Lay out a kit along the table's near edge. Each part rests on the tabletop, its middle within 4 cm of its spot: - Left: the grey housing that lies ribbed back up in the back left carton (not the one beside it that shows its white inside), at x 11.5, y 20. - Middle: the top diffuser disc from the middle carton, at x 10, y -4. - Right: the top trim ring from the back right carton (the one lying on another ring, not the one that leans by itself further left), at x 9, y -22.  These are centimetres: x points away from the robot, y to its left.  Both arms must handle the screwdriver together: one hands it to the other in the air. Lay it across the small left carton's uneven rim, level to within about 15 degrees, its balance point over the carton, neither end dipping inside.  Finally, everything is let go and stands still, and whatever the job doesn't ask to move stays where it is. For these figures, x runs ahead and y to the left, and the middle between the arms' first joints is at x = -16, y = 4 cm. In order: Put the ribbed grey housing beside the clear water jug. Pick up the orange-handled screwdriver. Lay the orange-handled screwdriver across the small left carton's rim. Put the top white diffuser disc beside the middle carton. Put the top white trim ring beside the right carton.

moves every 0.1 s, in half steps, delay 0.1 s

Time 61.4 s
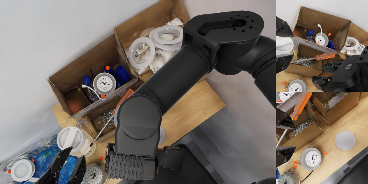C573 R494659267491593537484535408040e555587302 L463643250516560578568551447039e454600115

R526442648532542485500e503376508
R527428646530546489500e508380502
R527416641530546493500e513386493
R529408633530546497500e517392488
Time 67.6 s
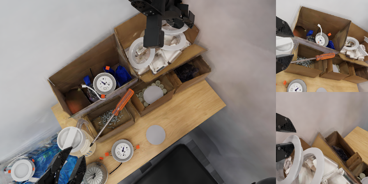C573 R544636348560578516421556525025e569539300 L463643250516560578568551447039e454600115

hold
hold
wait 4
R499500497e501498498
R495500484500506504490e502492496
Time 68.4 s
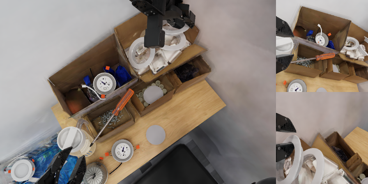C573 R544636348561578516421556525025e569538300 L463643250516560578568551447039e454600115

R489500463500516509490e506482492
R487498446498524513490e508476488
R490496432497532514490e513470484
R497492422498538513490e514464480
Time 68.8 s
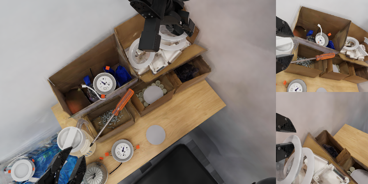C573 R542636337556583505422550537025e571534298 L463643250516560578568551447039e454600115

R508488412498542508490e516460477
R521484405498546504490e518458473
R535480399499548497490e520456470
R548476396500548491490e521458468
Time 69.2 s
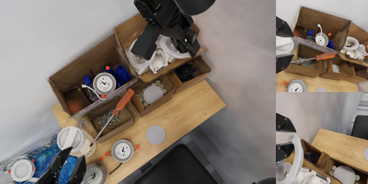C573 R546634317551584484438549561025e575527293 L463643250516560578568551447039e454600115

R562474395500548487490e523460467
R573470396503546481490e523462467
R579468401503542477490e523464467
R579466406503538477490e522470471
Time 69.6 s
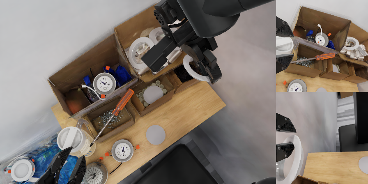C573 R561628295553577465469556577025e579519287 L463643250516560578568551447039e454600115

R575466419503532477490e521474472
R566470432502524479490e516480477
R552476450502518483490e511486483
R531484473503510490490e505490489
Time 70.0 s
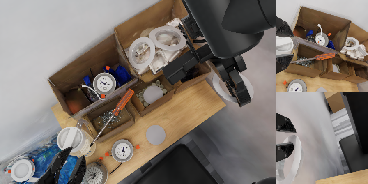C573 R574622280556569455493558581025e582515283 L463643250516560578568551447039e454600115

R511494492503504495490e502496496
hold
hold
hold
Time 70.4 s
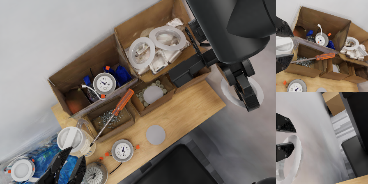C573 R576622279557569455496557582025e583515282 L463643250516560578568551447039e454600115

hold
R500506504e496502503
R496520512504496500490e486510511
R492540521508494497490e469522520
R488558528511492496490e452536532
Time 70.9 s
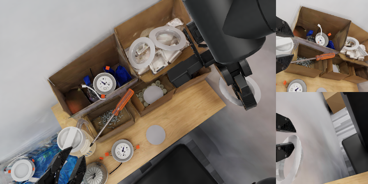C573 R575626282558570459494554584025e579517285 L463643250516560578568551447039e454600115

R486578533512488495490e440550539
R486592533512486495490e432564542
R486606529512484495490e426578543
R486616524514482494490e425592543
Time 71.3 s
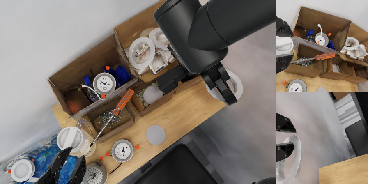C573 R571643290563573473487545589025e567529292 L463643250516560578568551447039e454600115

R487622513512480495490e426606539
R488626501509478496490e431614530
R492626489507478495490e437620522
R496620478504478496490e445622515
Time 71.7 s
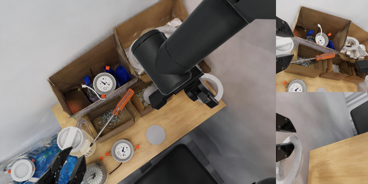C573 R568668293568573490474536590025e554549298 L463643250516560578568551447039e454600115

R497612467503478499490e457616505
R498602459503480499490e465608498
R502588456501484498490e471598492
R504570457498486499490e480580490
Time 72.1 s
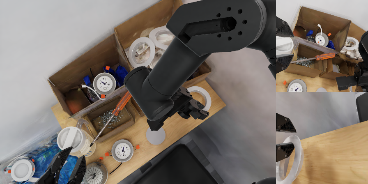C573 R567689287568573503462533586024e546569298 L463643250516560578568551447039e454600115

R504550466498490499490e488558492
R501530476e494536495
R501512489e499514497
hold
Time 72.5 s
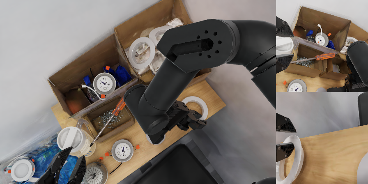C573 R568695283568573505458533584024e544579297 L463643250516560578568551447039e454600115

hold
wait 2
R500500500500500500514
R500500500500500500513
R500500500500500500511
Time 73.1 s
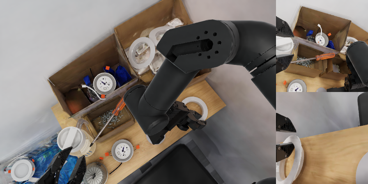C573 R568695283568573505458533584032e544579297 L463643250516560578568551447039e454600115

R500500500500500500505
hold
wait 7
R497474501e503476504
R497426501e508432506
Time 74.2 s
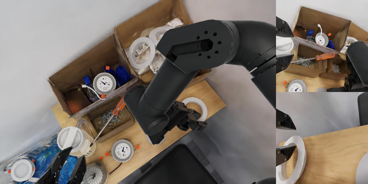C573 R568694282569572505458534584036e544576297 L463643250516560578568551447039e454600115

R498412504e512418506
R495450509e509450505
R497486505
hold
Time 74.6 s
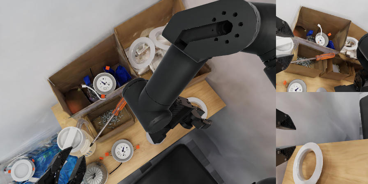C573 R568683282569573505458533584036e545568298 L463643250516560578568551447039e454600115

hold
hold
hold
hold
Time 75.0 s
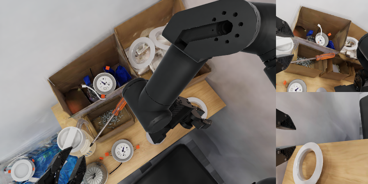C573 R568683283569573505458533584036e545568298 L463643250516560578568551447039e454600115

hold
hold
hold
hold
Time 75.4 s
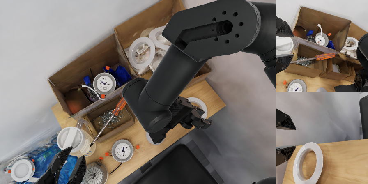C573 R568683283568573505458533584036e545568298 L463643250516560578568551447039e454600115

hold
hold
hold
hold
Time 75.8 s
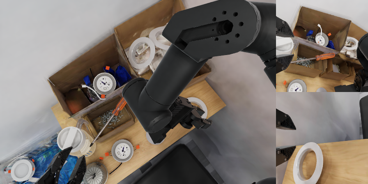C573 R568683283568573505458533584036e545568298 L463643250516560578568551447039e454600115

done
